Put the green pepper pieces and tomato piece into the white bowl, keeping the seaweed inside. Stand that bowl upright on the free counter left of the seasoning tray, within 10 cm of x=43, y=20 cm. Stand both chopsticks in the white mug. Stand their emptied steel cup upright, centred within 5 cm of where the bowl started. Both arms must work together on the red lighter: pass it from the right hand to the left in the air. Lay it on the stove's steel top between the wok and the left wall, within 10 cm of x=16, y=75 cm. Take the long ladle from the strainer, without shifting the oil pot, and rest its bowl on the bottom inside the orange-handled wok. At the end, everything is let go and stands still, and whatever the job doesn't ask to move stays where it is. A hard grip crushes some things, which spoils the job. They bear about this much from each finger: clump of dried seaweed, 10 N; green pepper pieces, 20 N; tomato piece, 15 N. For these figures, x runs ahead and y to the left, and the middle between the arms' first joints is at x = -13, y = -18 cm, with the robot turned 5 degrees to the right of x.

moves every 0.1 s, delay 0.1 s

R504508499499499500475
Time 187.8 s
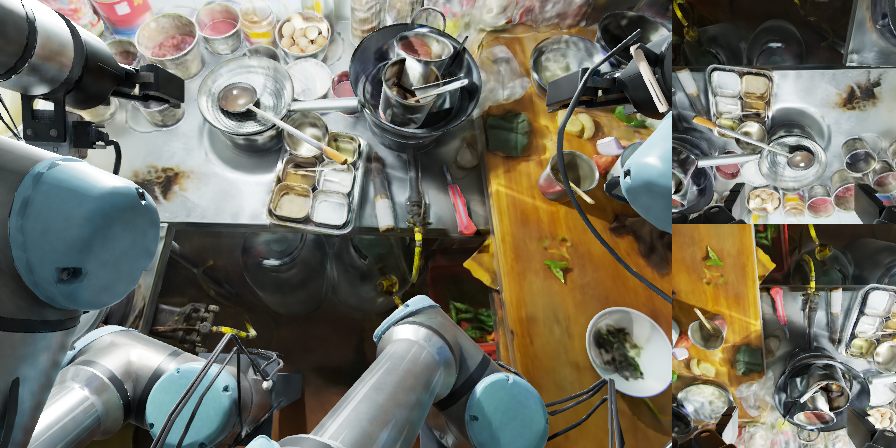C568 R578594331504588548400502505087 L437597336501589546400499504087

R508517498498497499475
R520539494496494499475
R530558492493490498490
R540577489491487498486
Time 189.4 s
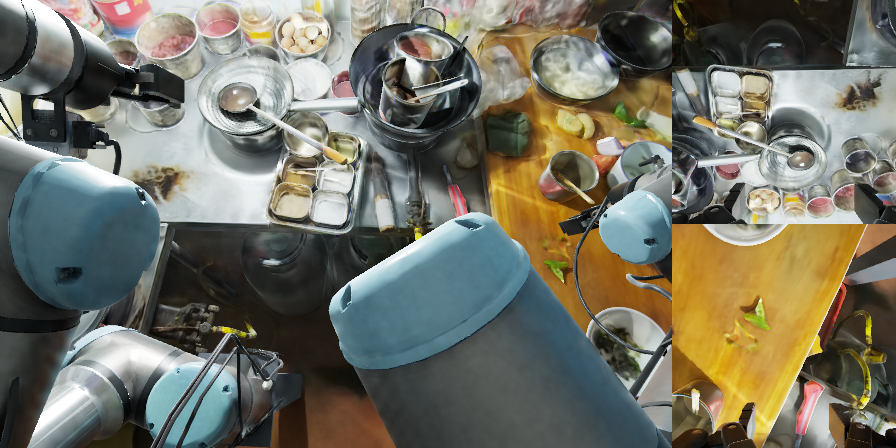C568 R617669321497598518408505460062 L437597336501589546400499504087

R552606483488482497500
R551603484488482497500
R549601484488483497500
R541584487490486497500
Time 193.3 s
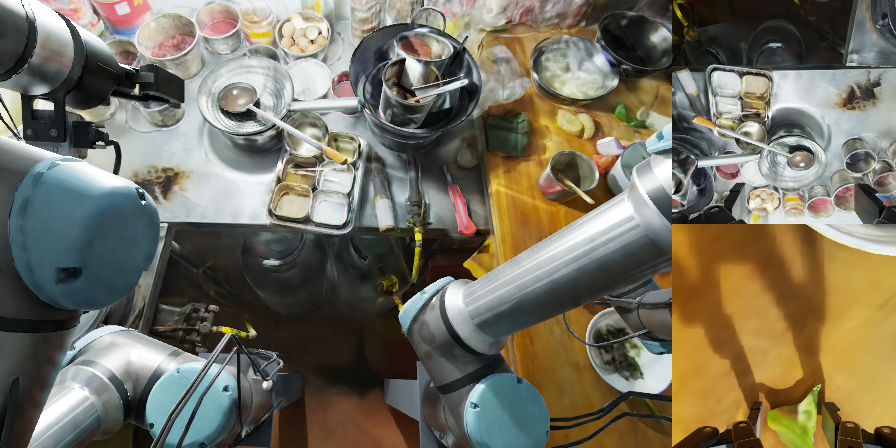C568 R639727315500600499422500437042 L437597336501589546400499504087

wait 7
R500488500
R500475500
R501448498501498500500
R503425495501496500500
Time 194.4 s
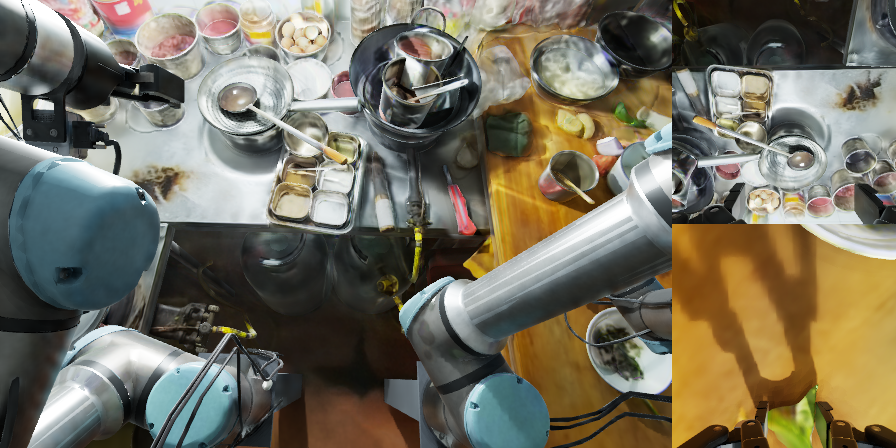C568 R639724315500600499422499437042 L437597336501589546400499504087

R511421481501483500500
R519424466500470500500
R525441454500459500500
R529456447500451500500
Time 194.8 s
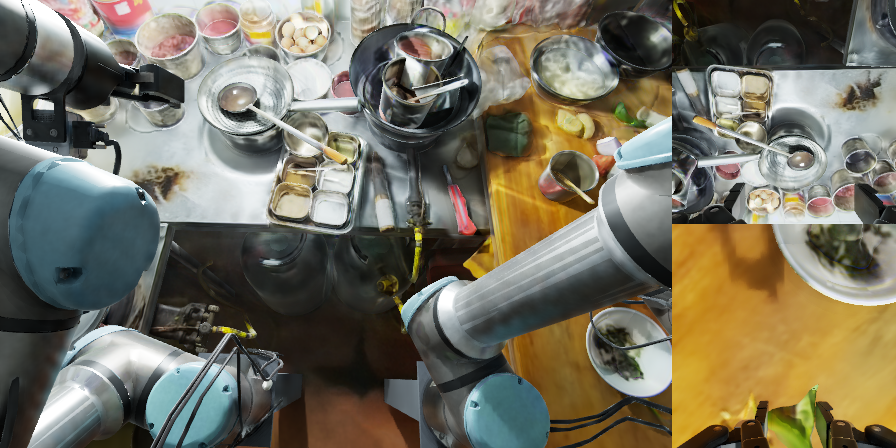C568 R642708311500600500430500428042 L437597336501589546400499504087

R531471444500446500500
R531482443500444500500
R531488443500443500500
R530493444500443500500
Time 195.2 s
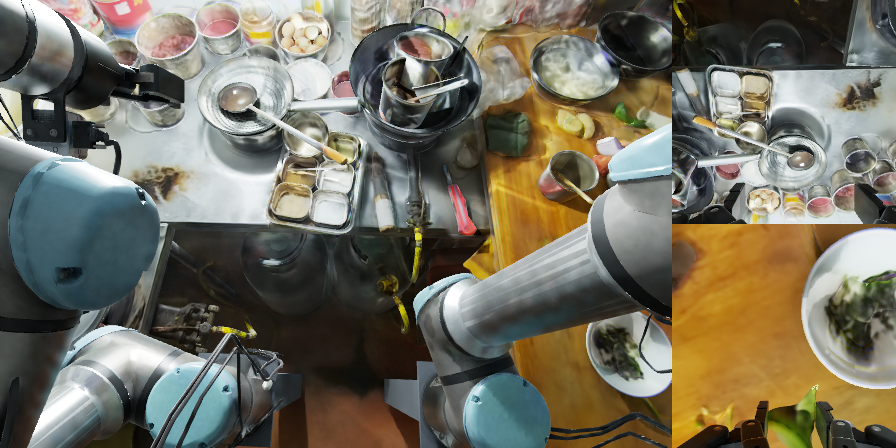C568 R649700298500600500466500406042 L437597336501589546400499504087

R530495444500443500500
R530496444500443500500
R530496443500442500500
R532495443500442500500
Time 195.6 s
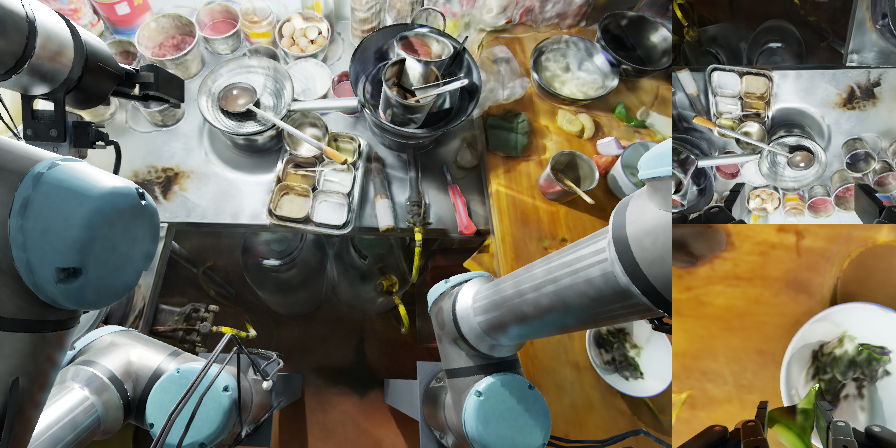C568 R656698285500600500514500401042 L437597336501589546400499504087

R532495441500443500500
R533495440500443500500
R529497447500450500500
R525497453500458500500
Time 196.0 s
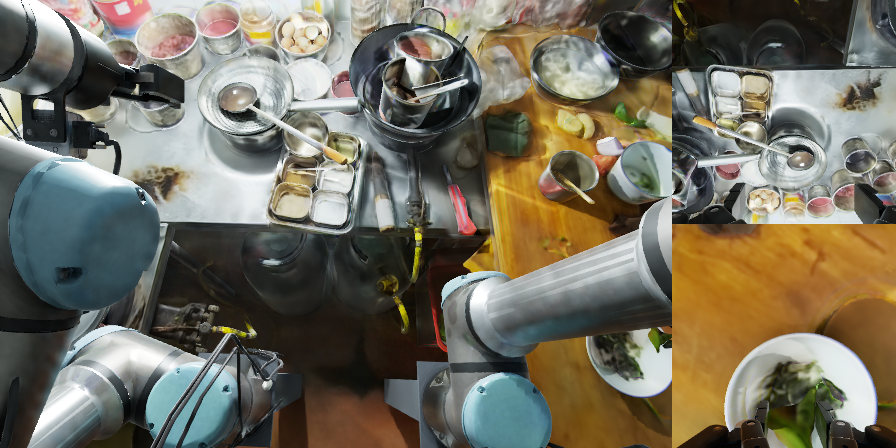C568 R664697271500600500558500418042 L437597336501589546400499504087

R518498468500471500500
R511499479500482500500
R506499489500490500500
R503500494500495500500
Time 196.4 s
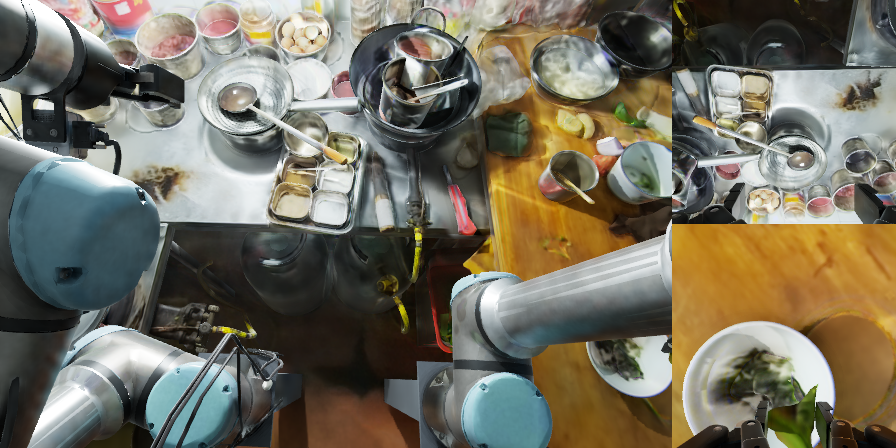C568 R669697262500600500578500438042 L437597336501589546400499504087

R502500498
R501500499
hold
hold
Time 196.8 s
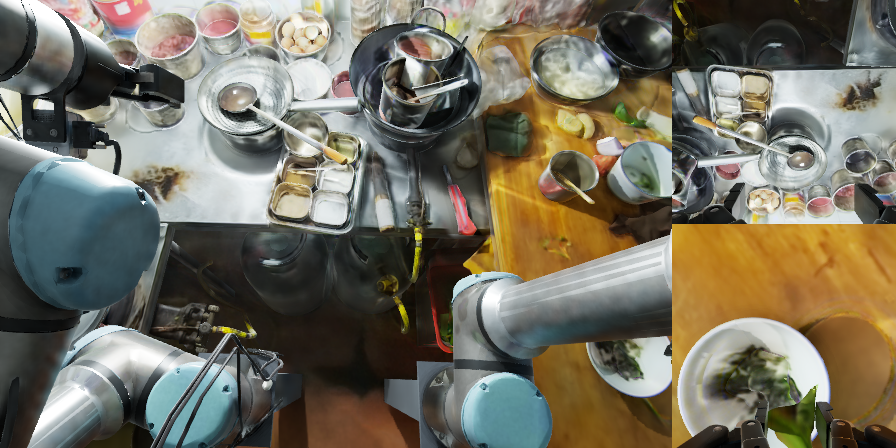C568 R669697261500600500580500440042 L437597336501589546400499504087

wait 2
R498509502
R497519504
R495536507
R492551509
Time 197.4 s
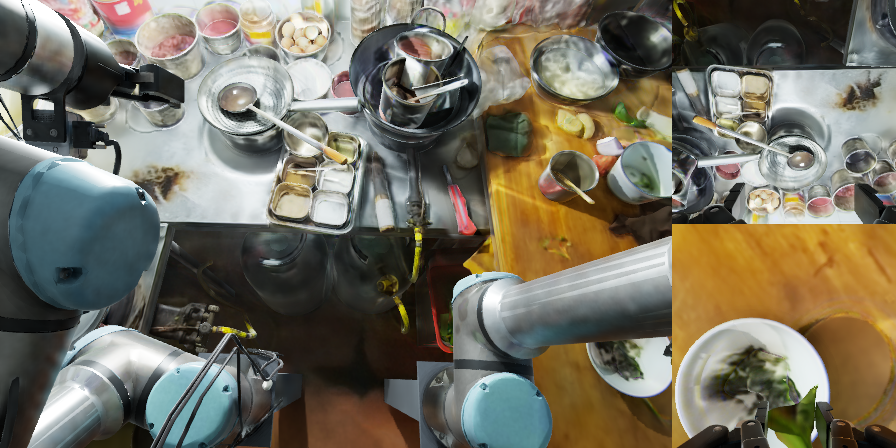C568 R669698261500600500580500440042 L437597336501589546400499504087

R493557508
R494558506
R495549504
R496540503
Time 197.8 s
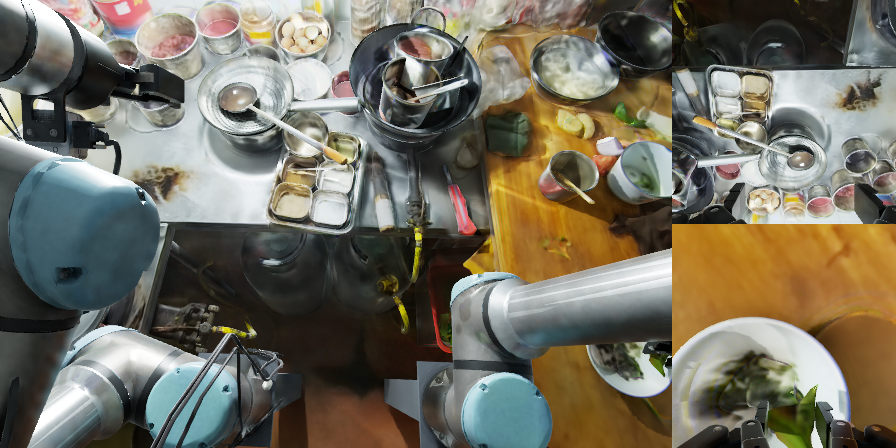C568 R668711263500600500580500440042 L437597336501589546400499504087

R497527502
R498517501
R498509501500500500511
R498505501500500500511
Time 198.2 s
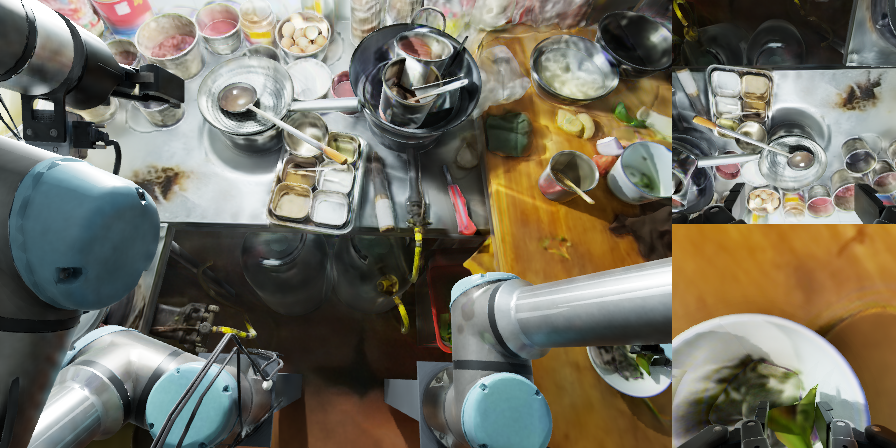C568 R668718263500600500580500440042 L437597336501589546400499504087

R498502501500500500511
R499500501500500500511
hold
hold
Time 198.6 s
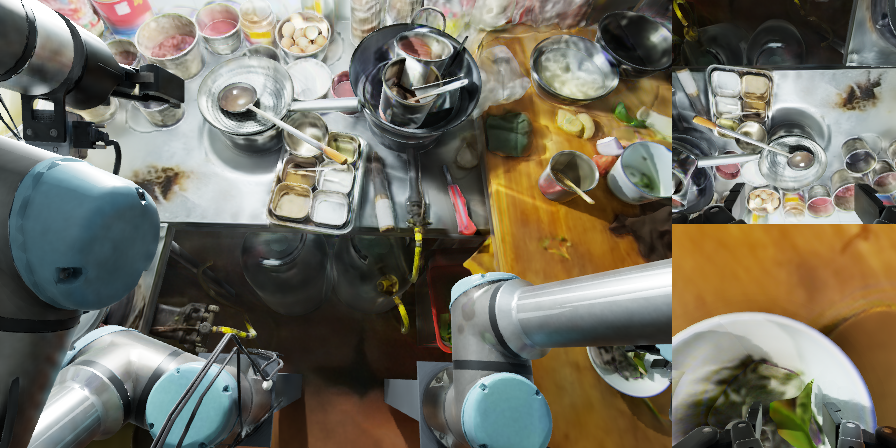C568 R667720263500600500580500440053 L437597336501589546400499504087

hold
hold
hold
hold
hold
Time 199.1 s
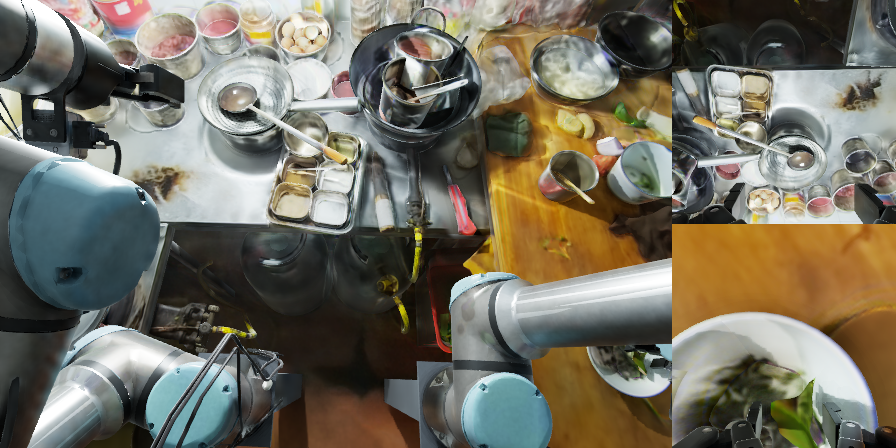C568 R667719263500600500580500440053 L437597336501589546400499504087

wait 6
R500489500
R499478500
R499468491506507504482
R498461482512515508482
R498469471519523513482
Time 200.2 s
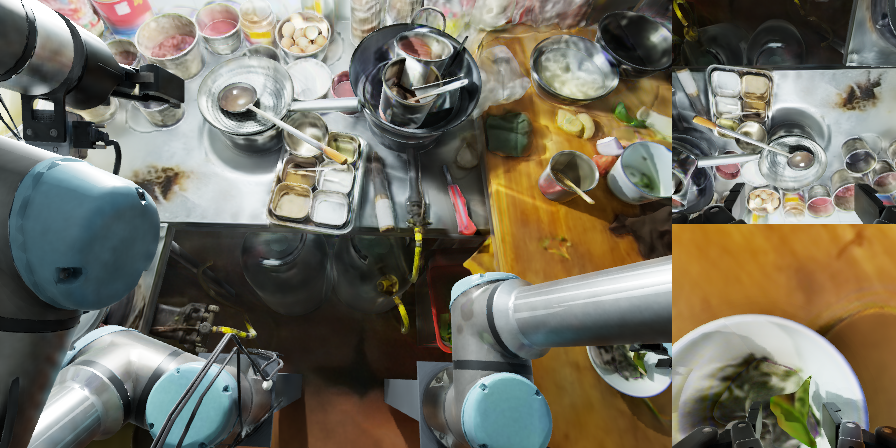C568 R667715263499600501579501439053 L437597336501589546400499504087

R497479464525530516490
R497488460528534518492
R497494458530536519500
R498497457530537519500
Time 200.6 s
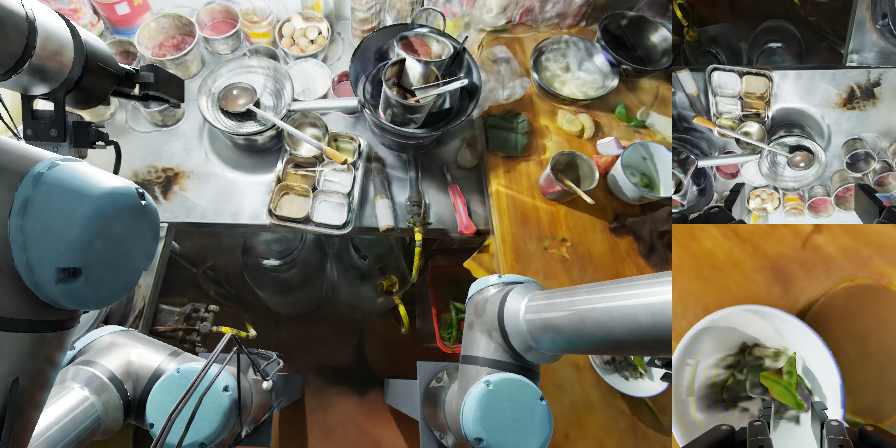C568 R667709254489597524559526424034 L437597336501589546400499504087

R497500457531538520500
R498500462527533517500
R498500467523528515500
R499500477516520510500
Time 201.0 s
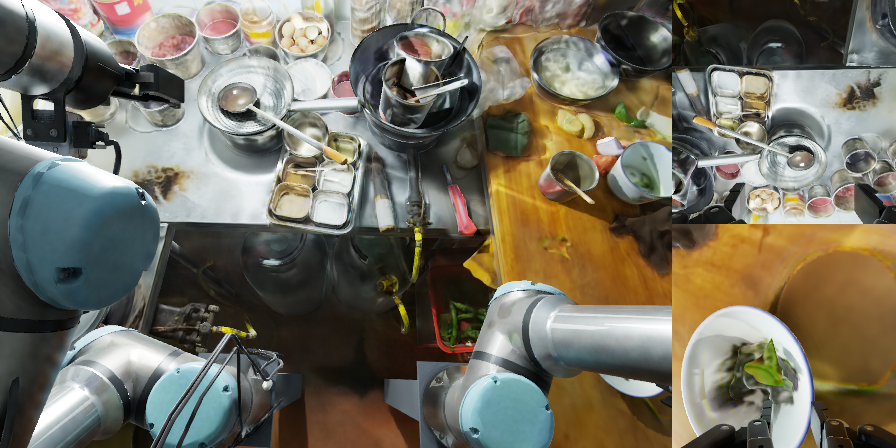C568 R666709245485587547533549420034 L437597336501589546400499504087

R499500485510512507500
R500500492506507504500
R500500496503503502500
hold
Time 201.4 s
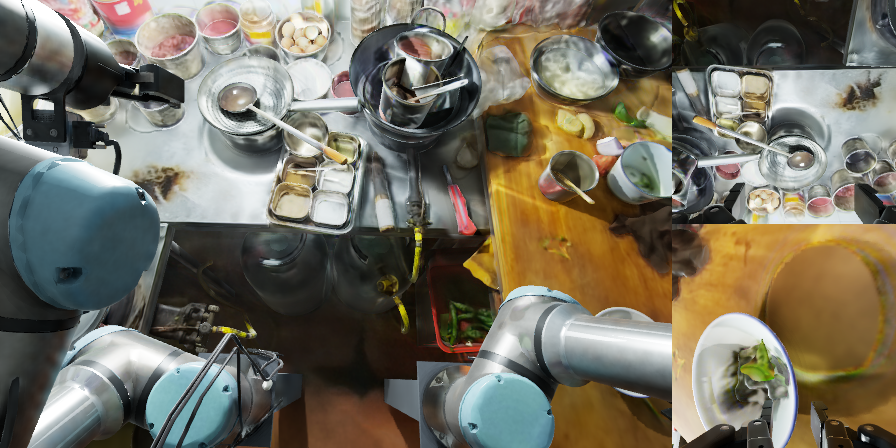C568 R666709240486581558520559422034 L437597336501589546400499504087

hold
hold
hold
hold
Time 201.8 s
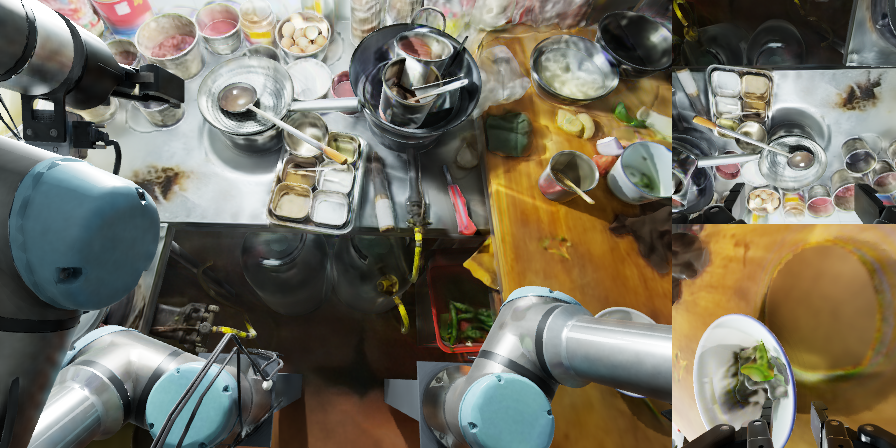C568 R666709240486580559518560422034 L437597336501589546400499504087

hold
R498511508
R497522516
R496529521
R494532524
R495524518
R496516513
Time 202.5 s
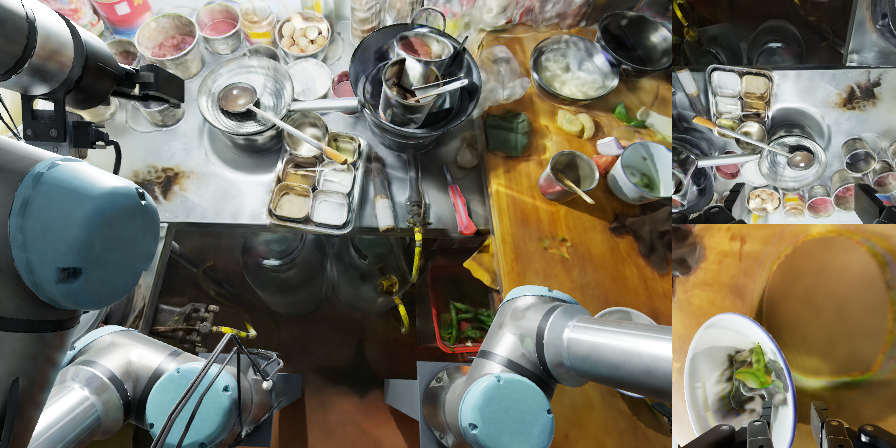C568 R666715244486580559519560422034 L437597336501589546400499504087

R497509508
R498505504
R499503503
R499501502
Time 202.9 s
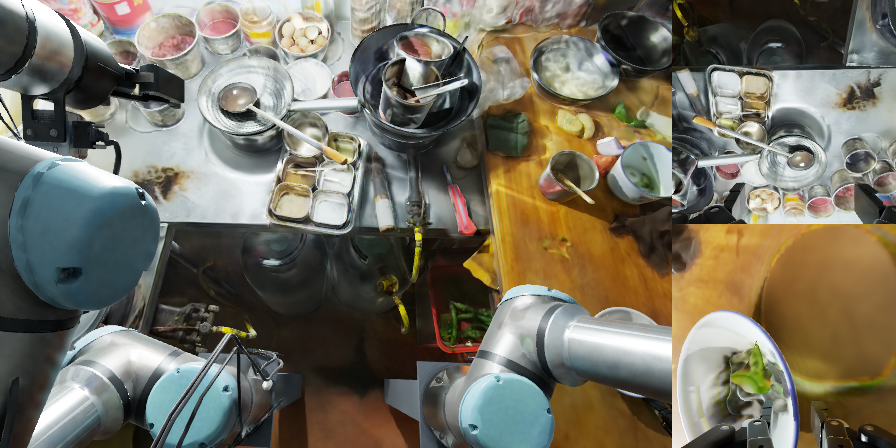C568 R665718246486580559519560422034 L437597336501589546400499504087

hold
hold
hold
hold
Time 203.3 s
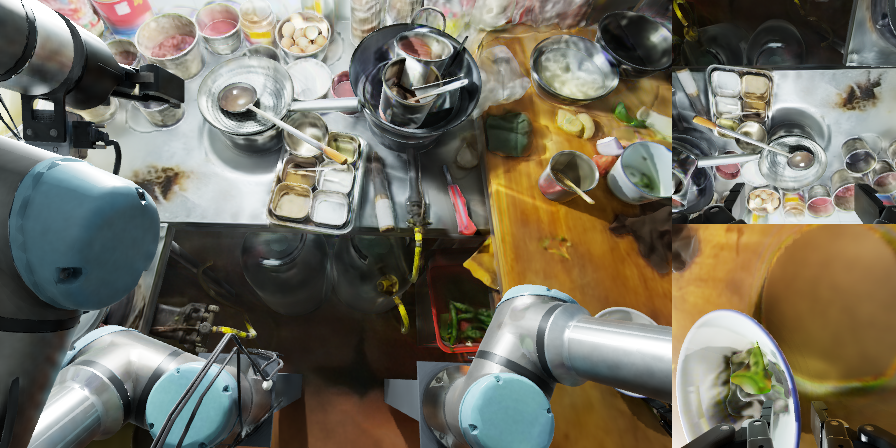C568 R665718247486580559519560422034 L437597336501589546400499504087

hold
R501499499500500500466
R501499499500500500466
R501499499500500500466
hold
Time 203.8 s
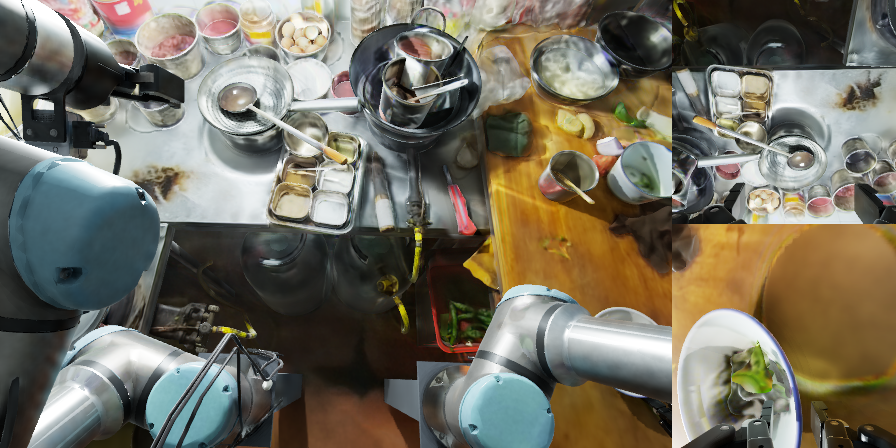C568 R665718247486580559518560422029 L437597336501589546400499504087

R501500499500500500478
R501500499500500500493
hold
hold
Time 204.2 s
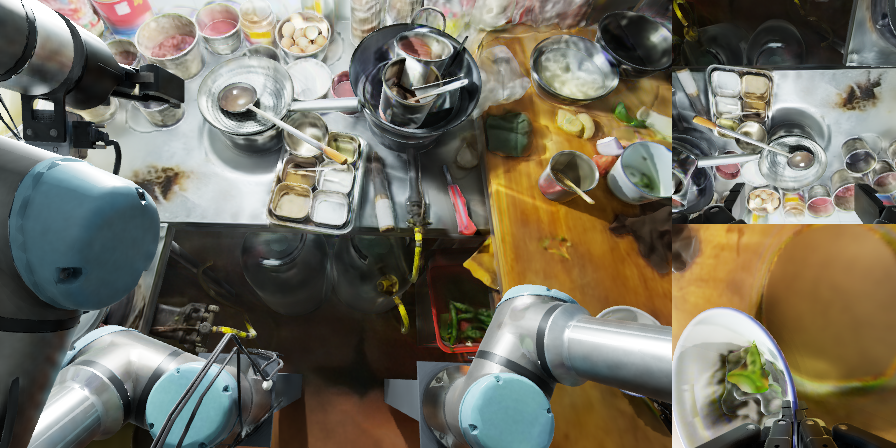C568 R665718247486580559518560422005 L437597336501589546400499504087

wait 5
R499488500
R499475500
R494452509500497500496
R489432518499493499496
R474436541499482499496
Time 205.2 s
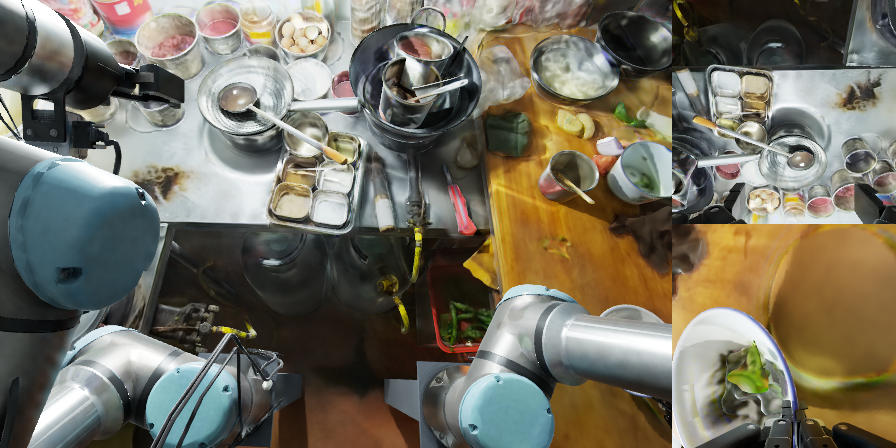C568 R664713247485580559519561423005 L437597336501589546400499504087

R460446563499473499496
R448463580500465500496
R439477592500460500496
R432486595500458500496
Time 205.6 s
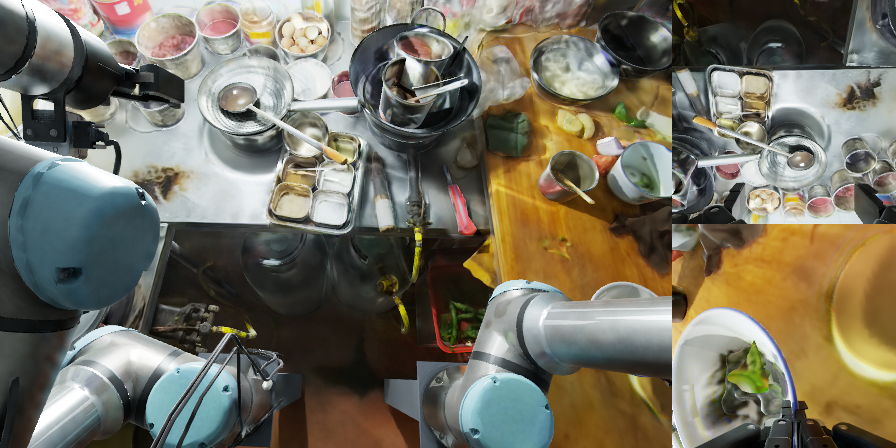C568 R657699260475580554533560427005 L437597336501589546400499504087

R427491596500458500496
R420495591500462500496
R414497586500465500496
R406499578500471500496
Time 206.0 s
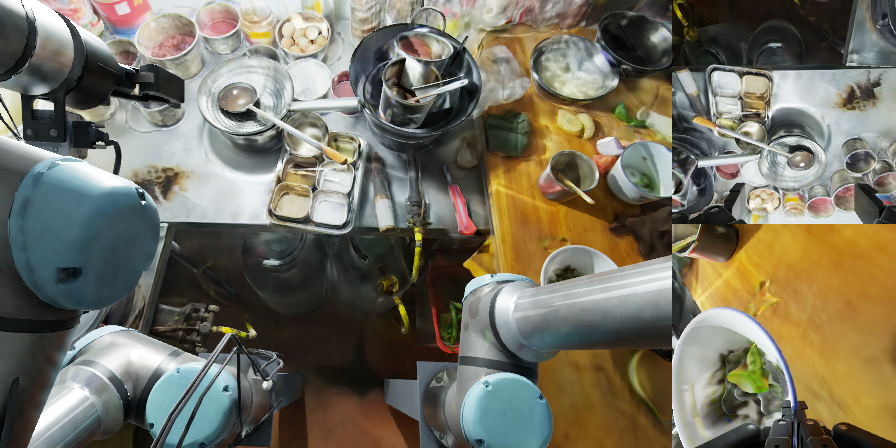C568 R638697286456580541558560445005 L437597336501589546400499504087

R401500572500475500496
R396501564500481500496
R392502558500485500496
R389504551500490500496
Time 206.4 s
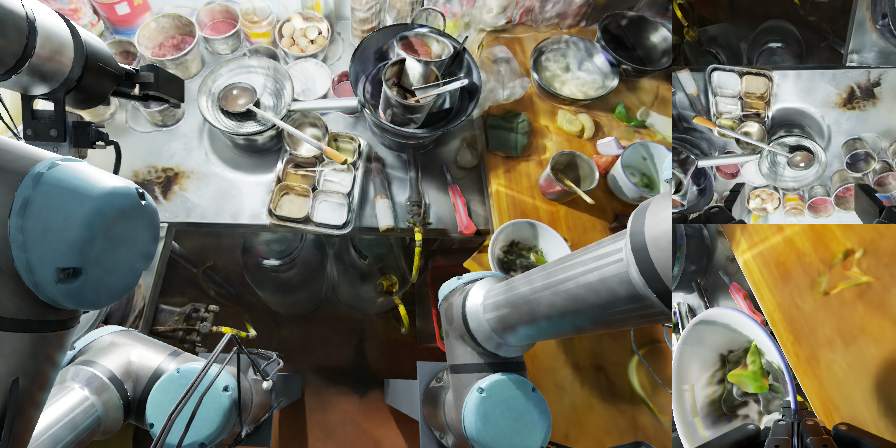C568 R617697301450580533567560456005 L437597336501589546400499504087

R386505546500493500496
R384506541500497500496
R383506537
R382506534
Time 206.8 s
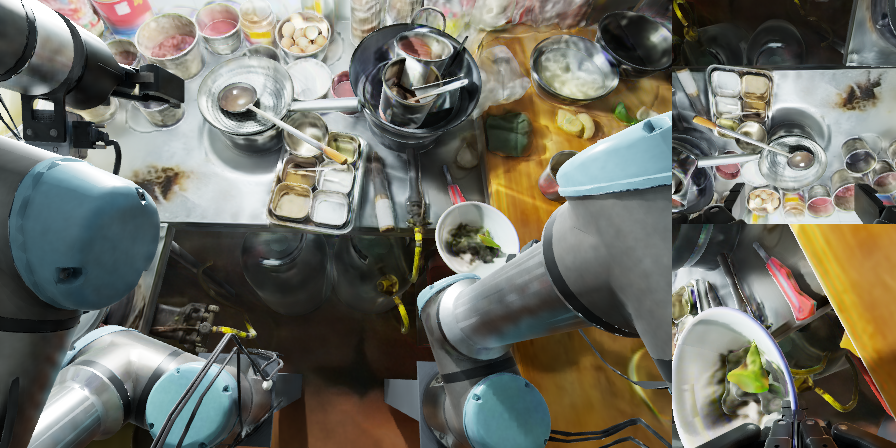C568 R591698313447580529570560461005 L437597336501589546400499504087

R381506531500502500496
R381506529500503500496
R380506528500504500496
R380506526500505500496
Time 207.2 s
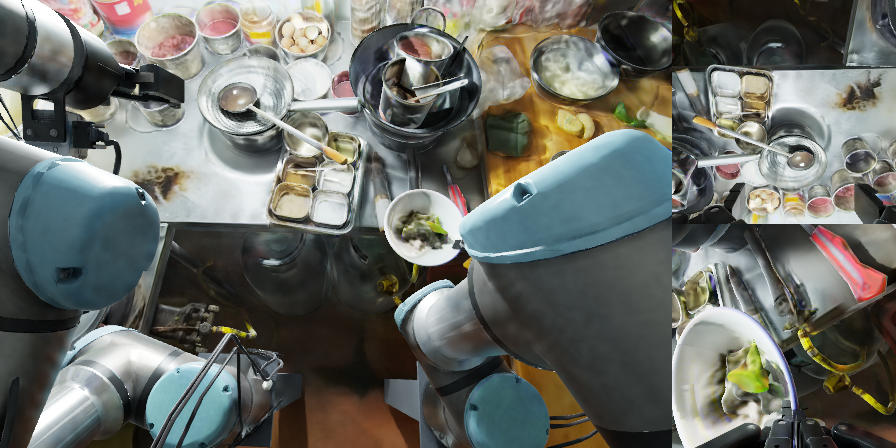C568 R563700321448580530569560460005 L437597336501589546400499504087

R379506525501506500496
R378506523501508501496
R377505521501509501496
R376505519501511501496
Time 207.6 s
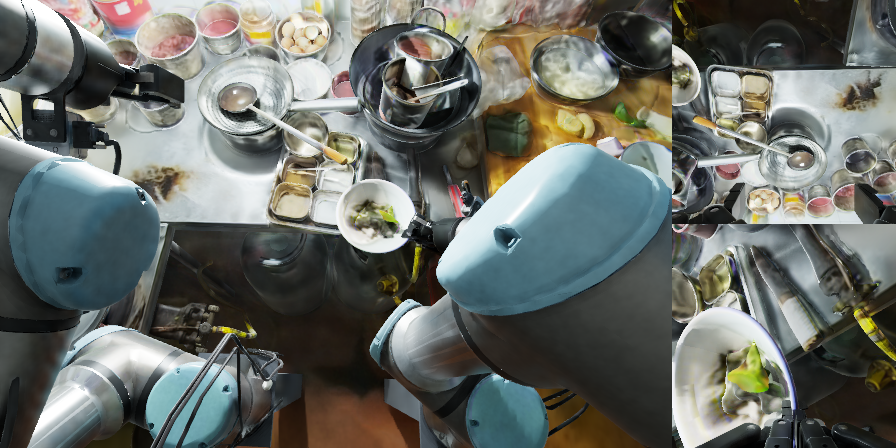C568 R535702329451581532568559456005 L437597336501589546400499504087

R375505517501513501496
R374505515501515501496
R374505514501517501496
R373506512501519502496
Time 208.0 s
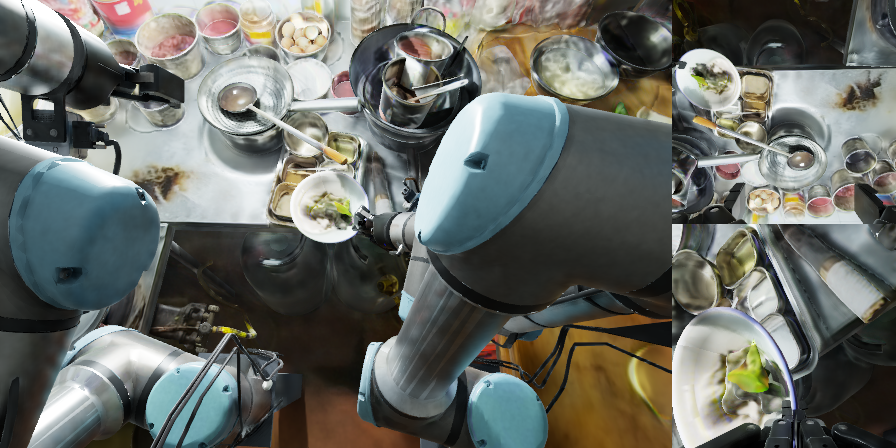C568 R507704333454581536563558449005 L437597336501589546400499504087

R374506510502521502496
R374506510502522502496
R375506510502523502496
R375506512502524501496
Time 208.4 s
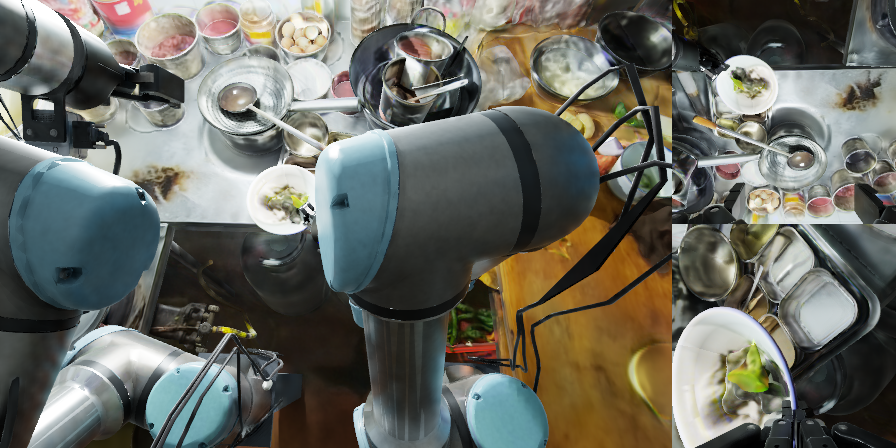C568 R478706337461581544554559440005 L437597336501589546400499504087

R376507513501524501496
R377508516501525501496
R378509519501525501496
R381510522501525501496
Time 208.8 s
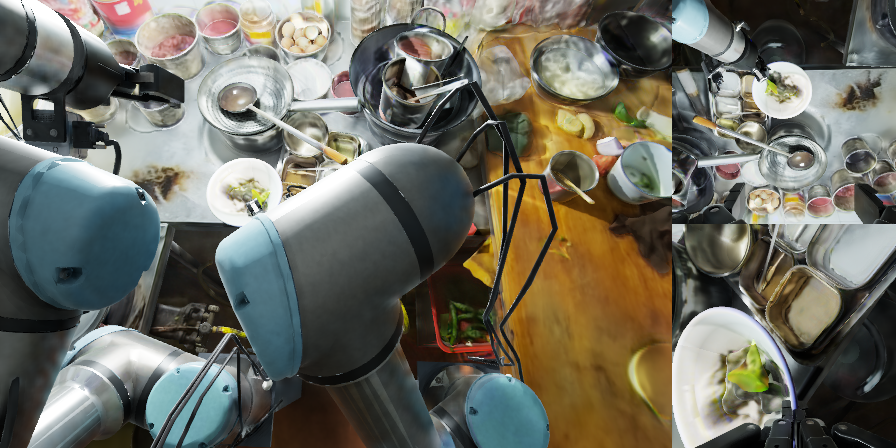C568 R448708341470581551541559430004 L437597336501589546400499504087

R384511525501526500496
R401510522501522500496
R417508519501519500496
R443505512501513500496
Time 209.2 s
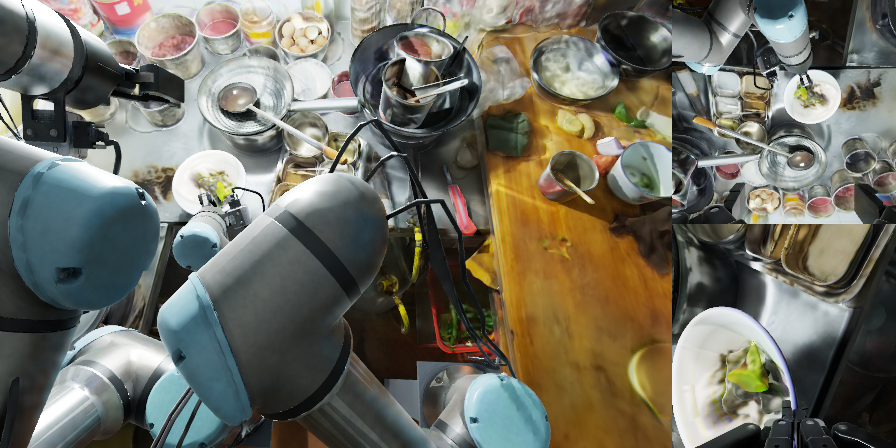C568 R422711347481581556526559424004 L437597336501589546400499504087

R464502507501508500496
R480500504501504500496
R490499502
R495499501
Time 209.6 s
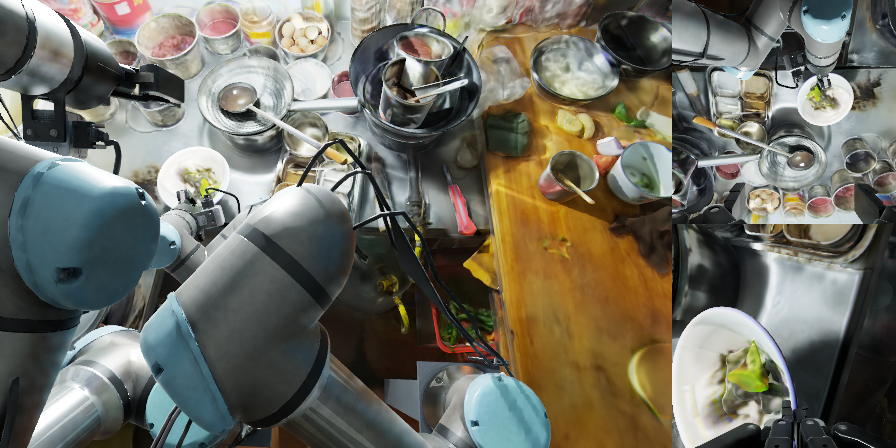C568 R411713349486580558519560422004 L437597336501589546400499504087

R497499500
hold
hold
hold
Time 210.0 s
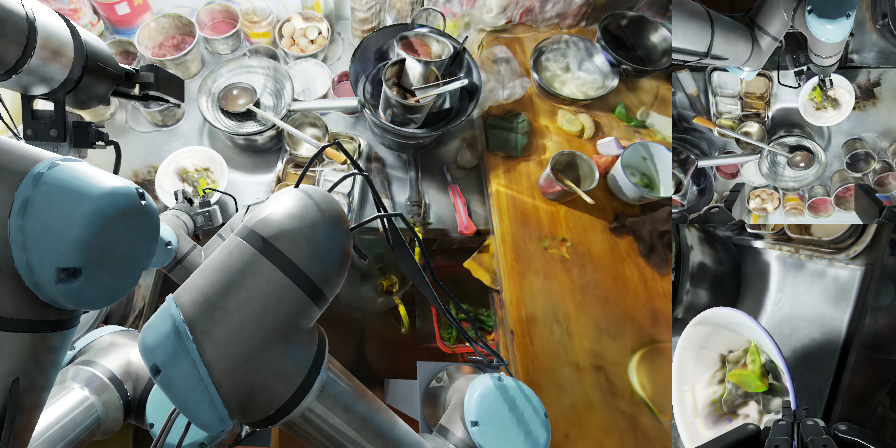C568 R410712349487580558519560422004 L437597336501589546400499504087

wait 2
R501512500499500500496
R501524500498500500496
R501544500497500500496
R501559501496500500496
R501557501497500500496
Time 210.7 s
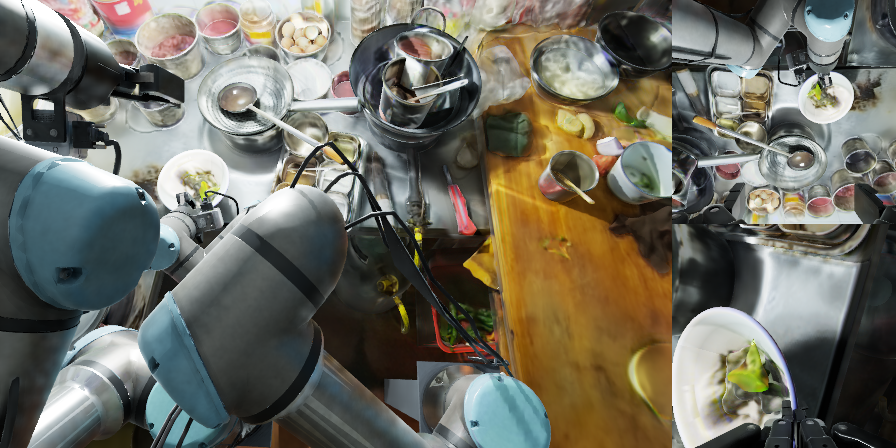C568 R410717349487581558519559422004 L437597336501589546400499504087

R501552501
R501539501
R500529501
R500519501
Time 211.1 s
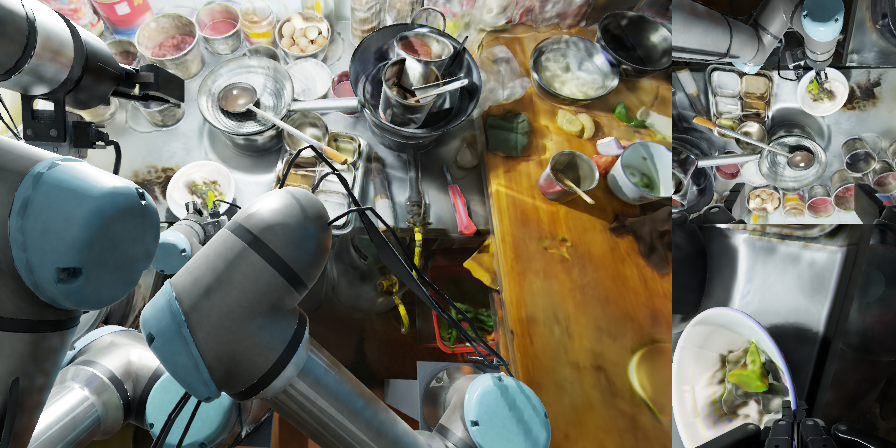C568 R410731349487582556519557420004 L437597336501589546400499504087

R500511501
R500506501500501500526
R500503501500501500526
R500502501500501500526
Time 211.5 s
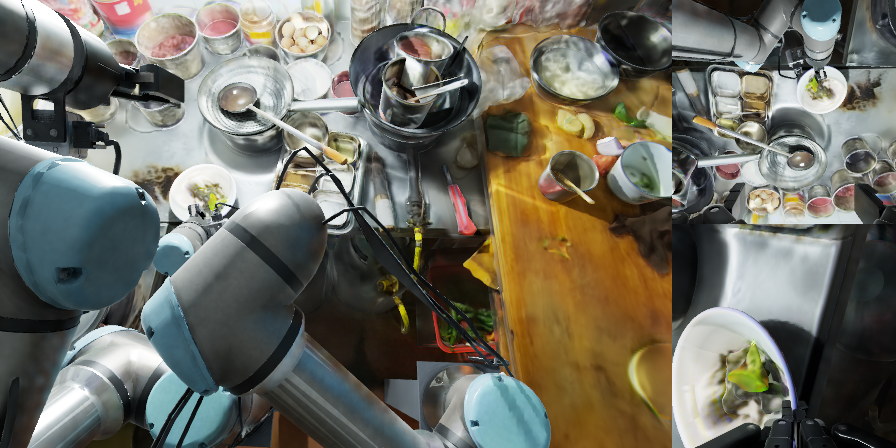C568 R410733349487582556519557420004 L437597336501589546400499504087

R501501500500500500526
R501501499500500500516
hold
hold
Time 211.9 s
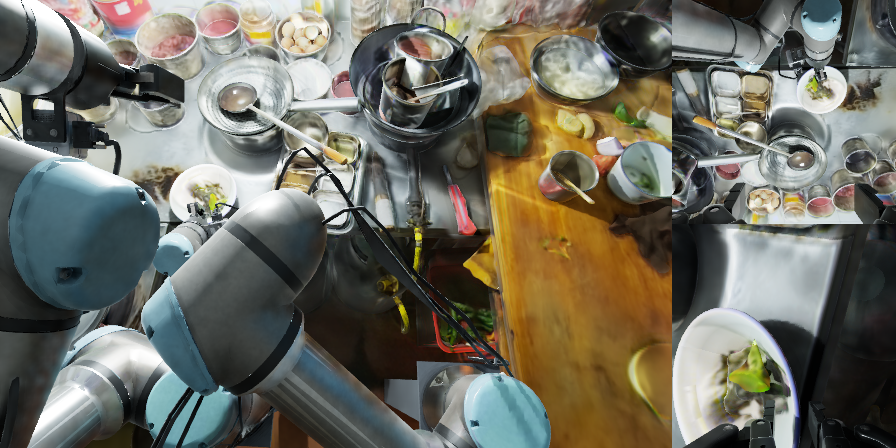C568 R410733350487582556518558420031 L437597336501589546400499504087

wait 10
R501490494
R503480487
R509465478499499499500
R515453471498497498500
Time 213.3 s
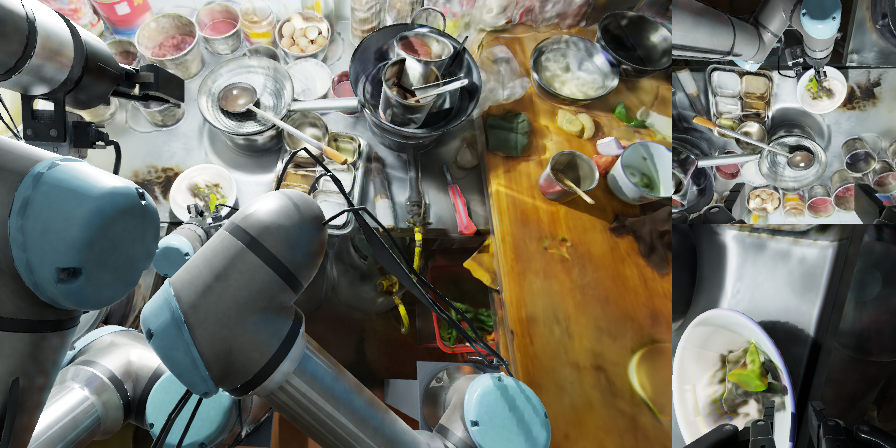C568 R410732348487582556519557420031 L437597336501589546400499504087

R533444467496491496500
R549439464494485494500
R566437465491479491500
R579436467490476490500
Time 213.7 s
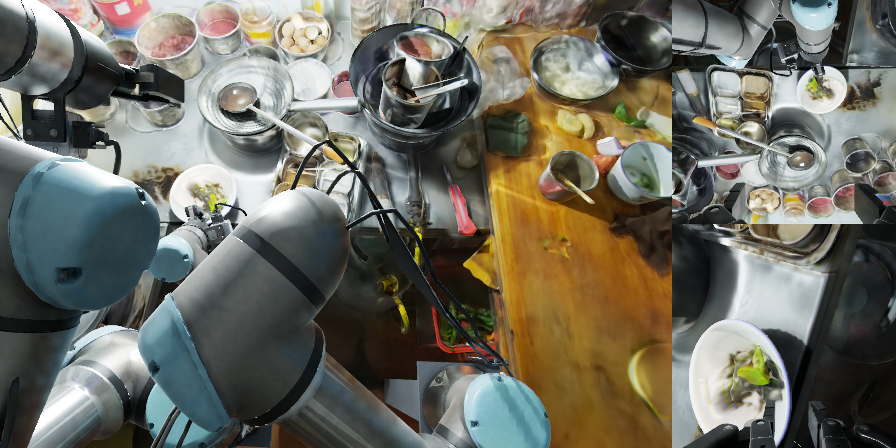C568 R417720340486584553526554420031 L437597336501589546400499504087

R589440470489474489500
R597444474489474489500
R603452480490475490500
R608459485490477490500
